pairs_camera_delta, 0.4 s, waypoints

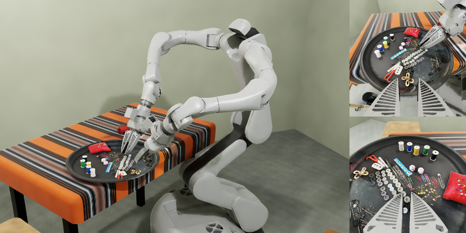R -242 170 1841, -38 91 -16, -77 -22 60, 17. L -143 179 1632, -48 54 69, 69 -26 68, 46. Camera 826, 0 -94 -34

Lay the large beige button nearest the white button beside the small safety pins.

R: position x=-3 y=-1 z=-2 rotation rx=-0.3 ry=+0.0 rz=+0.2 grip=-1 | L: position x=-2 y=-2 z=-2 rotation rx=-0.2 ry=-0.2 rz=+0.3 grip=+2
